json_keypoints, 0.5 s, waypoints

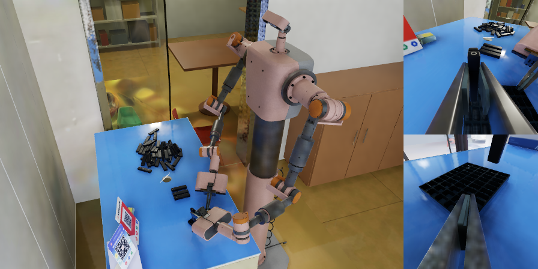R 444 265 26, 46 80 -40, 87 -50 0, 0. L 532 339 87, 32 -88 -36, -92 -38 11, 9. Camera 825 1243 1141, -28 -78 -56, -94 34 0
{"right": {"points": [388.8, 169.0, 73.3, 435.1, 269.5, 25.7, 452.5, 259.6, 25.8]}, "left": {"points": [493.6, 444.3, 130.3, 518.1, 333.6, 88.4, 545.0, 344.7, 85.2]}}

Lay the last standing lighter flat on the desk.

{"right": {"points": [389.5, 167.1, 71.2, 435.7, 267.2, 22.9, 453.0, 257.2, 22.8]}, "left": {"points": [502.5, 429.0, 130.4, 527.2, 318.9, 88.5, 545.5, 326.2, 84.8]}}
